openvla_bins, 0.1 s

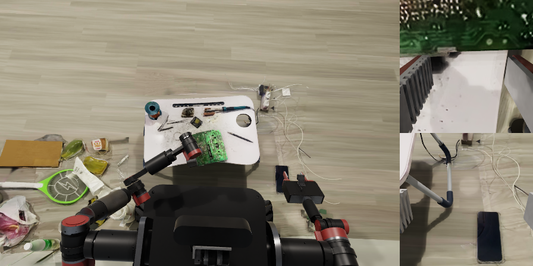R 424 191 1147, 0 -48 88, 100 4 2, 70. L -39 119 1274, 6 35 93, 17 92 -36, 45. Camera 1248, 1 -37 -93

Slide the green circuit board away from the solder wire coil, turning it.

128 128 128 128 128 128 255 131 129 127 128 127 125 163
